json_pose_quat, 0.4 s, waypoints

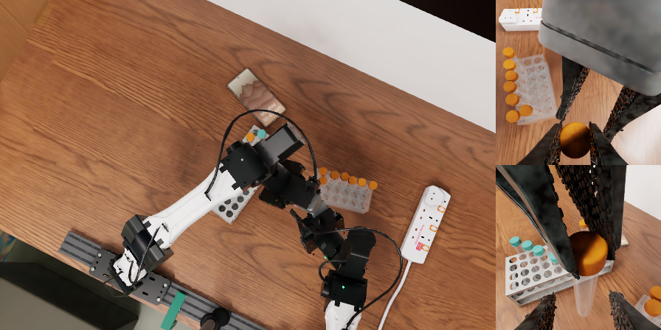R 328 -64 222, 45 81 -38, 87 -49 -3, 38. L 338 -54 270, -4 -67 -74, -100 4 2, 20. Camera 159 -11 1470, 16 8 -98, 44 -90 0
{"right": {"position": [0.328, -0.064, 0.222], "rotation": [0.288, -0.723, -0.412, -0.475], "gripper": 0.038}, "left": {"position": [0.338, -0.054, 0.270], "rotation": [0.268, 0.648, -0.670, 0.243], "gripper": 0.020}}

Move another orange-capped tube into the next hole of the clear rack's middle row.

{"right": {"position": [0.331, -0.062, 0.233], "rotation": [0.282, -0.721, -0.407, -0.485]}, "left": {"position": [0.338, -0.056, 0.272], "rotation": [0.272, 0.645, -0.670, 0.248], "gripper": 0.014}}
